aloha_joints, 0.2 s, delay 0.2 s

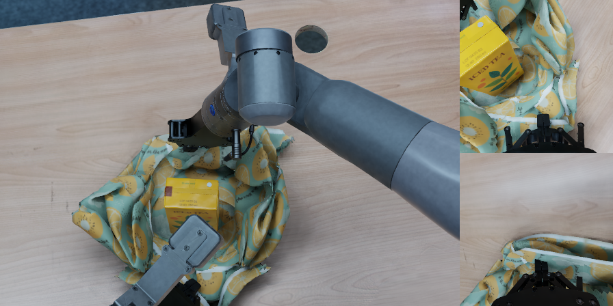R joints 55 -3 -68 -42 120 37 -47, 517 104 55, 18 32 -93, -4 -94 -34, 0. L joints 19 18 10 -112 23 39 -48, 327 123 37, 42 -45 -79, -74 -67 -1, 0. Camera 113 99 941, 40 -5 -92, -12 -99 0
[0.339, 0.309, 0.168, -1.951, 0.404, 0.681, -0.838, 0.00, 0.966, -0.045, -1.193, -0.732, 2.096, 0.640, -0.826, 0.00]

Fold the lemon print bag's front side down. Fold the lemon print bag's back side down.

[0.347, 0.317, 0.159, -1.987, 0.401, 0.713, -0.856, 0.00, 0.986, 0.001, -1.172, -0.836, 2.143, 0.661, -0.919, 0.00]
